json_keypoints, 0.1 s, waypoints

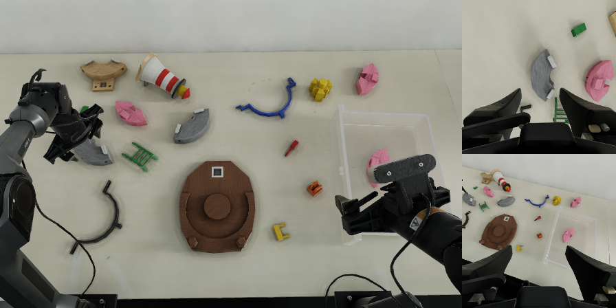R 187 -243 283, 60 17 -79, 27 -96 1, 98. L 384 343 78, 4 7 -100, 82 -57 0, 70. Camera 9 -10 834, 42 -1 -91, -1 -100 0
{"right": {"points": [115.2, -263.2, 377.2, 170.6, -186.5, 282.6, 202.9, -300.2, 283.3]}, "left": {"points": [379.5, 335.4, 197.6, 421.3, 318.0, 77.8, 347.5, 368.8, 78.1]}}

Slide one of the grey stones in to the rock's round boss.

{"right": {"points": [114.8, -263.4, 376.8, 170.4, -187.0, 282.1, 202.6, -300.7, 283.0]}, "left": {"points": [380.1, 337.3, 195.5, 422.0, 320.9, 75.7, 348.1, 370.3, 76.1]}}
